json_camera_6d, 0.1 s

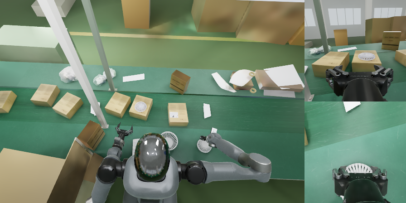R 485 349 1451, 11 25 96, 94 29 -19, 80. L -218 186 1358, 17 -64 75, 98 18 -7, 102. Camera 1410, 1 -55 -83
{"right": {"position": [0.485, 0.349, 1.451], "rotation": [0.328, -0.922, 0.206, 0.938, 0.293, -0.185], "gripper": 0.080}, "left": {"position": [-0.218, 0.186, 1.358], "rotation": [0.086, -0.745, -0.662, 0.982, 0.175, -0.070], "gripper": 0.102}}

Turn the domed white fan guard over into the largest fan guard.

{"right": {"position": [0.464, 0.380, 1.429], "rotation": [0.300, -0.930, 0.212, 0.950, 0.270, -0.157], "gripper": 0.080}, "left": {"position": [-0.218, 0.186, 1.358], "rotation": [0.086, -0.745, -0.662, 0.982, 0.175, -0.070], "gripper": 0.102}}
